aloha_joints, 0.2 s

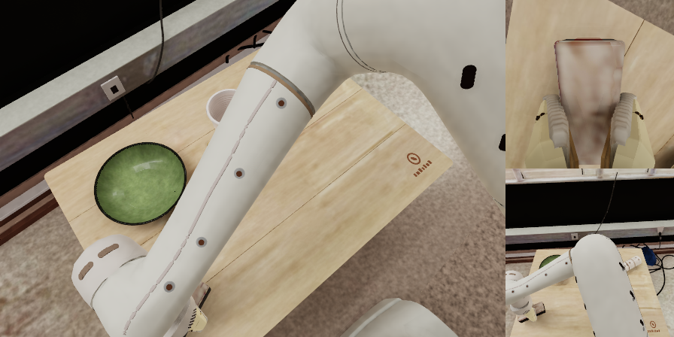R joints 23 49 65 93 -47 68 -12, 405 282 57, 0 0 -100, 93 38 0, 66. Camera 288 200 705, 36 -29 -89, -65 -76 -1
[0.396, 0.861, 1.135, 1.623, -0.815, 1.191, -0.209, 0.45]

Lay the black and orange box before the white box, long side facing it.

[0.371, 0.855, 1.136, 1.633, -0.812, 1.186, -0.214, 0.17]
